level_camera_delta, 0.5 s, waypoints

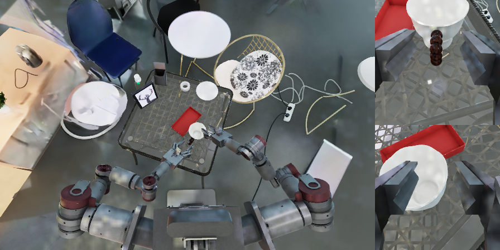R 108 1148 420, -43 68 59, 88 17 45, 37. L -9 1156 329, 48 57 67, 81 0 -59, 45. Camera 1286, -1 93 36, 100 1 0

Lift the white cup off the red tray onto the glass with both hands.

R510469481500500501501 L485469484501500500501
